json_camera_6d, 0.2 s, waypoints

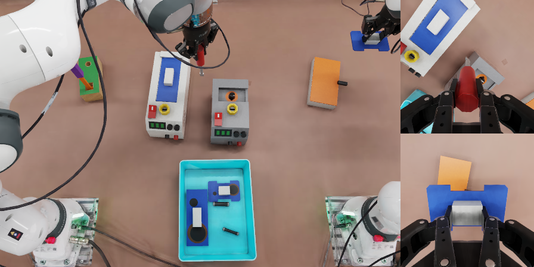R 554 -305 911, 2 32 95, 100 2 -3, 41. L -2 -240 851, 7 28 96, 78 -61 12, 27. Camera 1054, -1 -32 -95
{"right": {"position": [0.554, -0.305, 0.911], "rotation": [0.031, -0.946, 0.321, 0.999, 0.023, -0.029], "gripper": 0.041}, "left": {"position": [-0.002, -0.240, 0.851], "rotation": [-0.616, -0.743, 0.261, 0.784, -0.609, 0.120], "gripper": 0.027}}

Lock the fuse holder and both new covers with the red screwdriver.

{"right": {"position": [0.555, -0.306, 0.911], "rotation": [0.029, -0.947, 0.320, 0.999, 0.023, -0.022], "gripper": 0.001}, "left": {"position": [0.058, -0.231, 0.847], "rotation": [-0.636, -0.736, 0.233, 0.769, -0.628, 0.116], "gripper": 0.000}}
